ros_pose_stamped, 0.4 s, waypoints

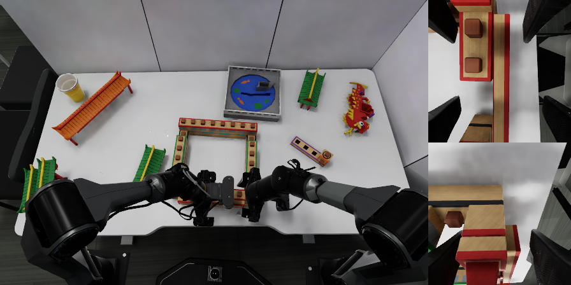R 194 -69 51, 3 42 -91, -100 7 1, 74. L 184 20 52, 2 -25 -97, -100 4 -3, 97. Camera 2 -5 852, 42 2 -91, 1 -100 -2
right_pose: {position: {x: 0.1941, y: -0.0687, z: 0.0514}, orientation: {x: -0.665, y: 0.715, z: 0.150, w: 0.157}}
right_gripper: {position: 0.0743}
left_pose: {position: {x: 0.1836, y: 0.0199, z: 0.0518}, orientation: {x: 0.685, y: -0.717, z: 0.099, w: 0.082}}
left_gripper: {position: 0.0973}

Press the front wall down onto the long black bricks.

right_pose: {position: {x: 0.1951, y: -0.0714, z: 0.0596}, orientation: {x: -0.665, y: 0.714, z: 0.152, w: 0.158}}
right_gripper: {position: 0.0746}
left_pose: {position: {x: 0.1834, y: 0.0273, z: 0.0790}, orientation: {x: 0.683, y: -0.719, z: 0.096, w: 0.084}}
left_gripper: {position: 0.0978}
